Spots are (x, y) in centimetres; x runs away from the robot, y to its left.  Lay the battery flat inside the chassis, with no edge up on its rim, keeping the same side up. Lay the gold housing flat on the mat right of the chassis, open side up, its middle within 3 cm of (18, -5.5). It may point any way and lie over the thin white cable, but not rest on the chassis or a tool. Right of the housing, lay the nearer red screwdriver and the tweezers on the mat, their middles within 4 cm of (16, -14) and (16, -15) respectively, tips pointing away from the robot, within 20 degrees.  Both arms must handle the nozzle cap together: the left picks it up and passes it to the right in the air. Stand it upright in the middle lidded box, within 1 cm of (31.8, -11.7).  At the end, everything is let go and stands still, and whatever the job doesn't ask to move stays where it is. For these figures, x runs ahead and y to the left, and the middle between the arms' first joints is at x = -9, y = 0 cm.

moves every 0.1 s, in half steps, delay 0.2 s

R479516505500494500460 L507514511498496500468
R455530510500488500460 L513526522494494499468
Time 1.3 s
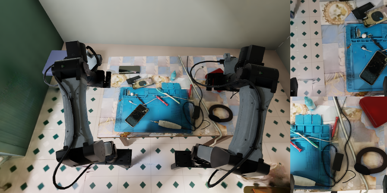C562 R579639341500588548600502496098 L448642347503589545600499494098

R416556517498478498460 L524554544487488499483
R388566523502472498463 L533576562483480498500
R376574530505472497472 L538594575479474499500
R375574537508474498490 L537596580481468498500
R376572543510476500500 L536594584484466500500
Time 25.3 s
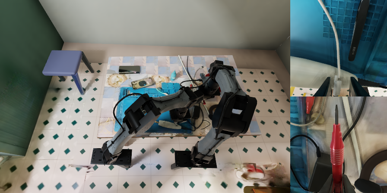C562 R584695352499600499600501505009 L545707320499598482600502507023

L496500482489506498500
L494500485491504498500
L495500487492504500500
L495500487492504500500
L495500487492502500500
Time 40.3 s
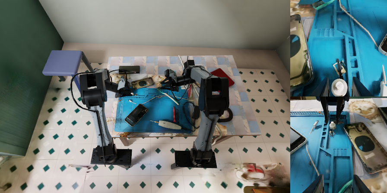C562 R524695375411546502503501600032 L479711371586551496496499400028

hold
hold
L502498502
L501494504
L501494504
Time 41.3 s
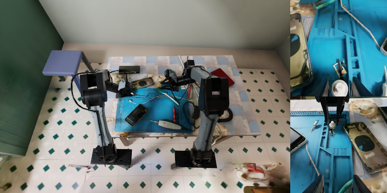C562 R524695375411546502503501600032 L480712371586550497497499400028

L498494502
L498496500
hold
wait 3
L500500500500500500472
L500500500500500500472
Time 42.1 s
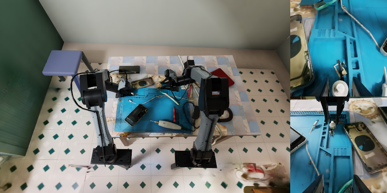C562 R524695375411546502503501600032 L480711371586550497497500400028

L500500500500500500490
L500500500500500502491
L500500500500500502491
L500500500500500500491
L502476500
L506452499
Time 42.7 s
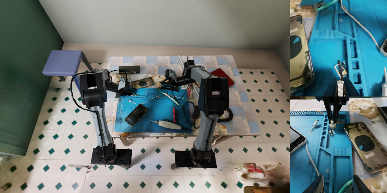C562 R524695375411546502503501600032 L480711371586550497497500400009

R494506499 L540440503
R485512499 L574436508
R473518500 L606452513
R468522503 L620470514
R462520505 L617486520494494499491
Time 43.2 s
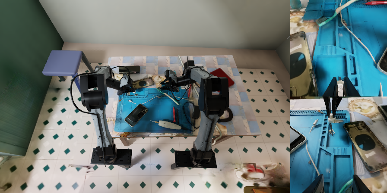C562 R524696374411546503504502600032 L487702371586551497495502400009

R464518506 L613490528496490499491
R475512508 L598488533500490498491
R485510507 L586486534502490498491
R491506506 L550490532504490499491
R492506502 L523494528504490501491
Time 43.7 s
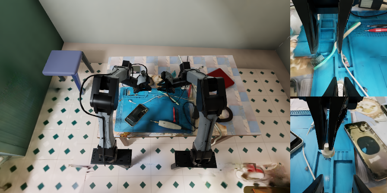C562 R519699374411546503504502600032 L511698371586551493493498400009

R494506499 L502498526504492501491
R494508499 L497500521504494501491
R494508499 L496502519505496503491
R496506499 L496502519507496503491
R498506498 L496502517507496503491
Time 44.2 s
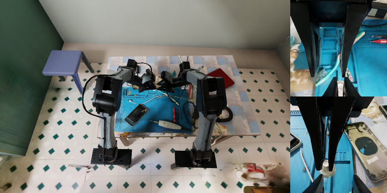C562 R518699375411546504504501600032 L516697372586550494495496400009

R500506500 L497502515507496503491
R500506500 L496502509
R500506500 L499502504
R500506500
R500506500
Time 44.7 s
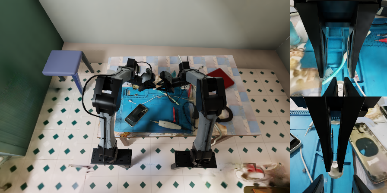C562 R518699375411546503504501600032 L516697374586551497497499400009

R500506500
R500504500 L499500496
L499500496
L499500496
L499500496
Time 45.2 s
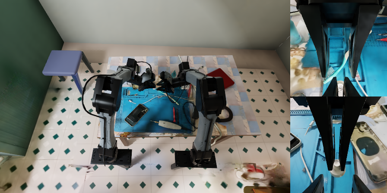C562 R518700375411546503504501600032 L516697375586551497497500400009

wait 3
R492506500
R483510498
R479514499
R481518496
R487514499
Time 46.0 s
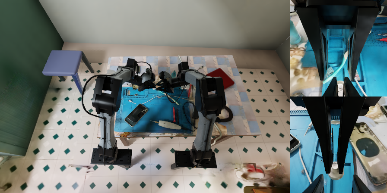C562 R516700375411546503504501600032 L515697375586551497497499400009

R492512500
R496508501
R498506500
R500506498
R500504498
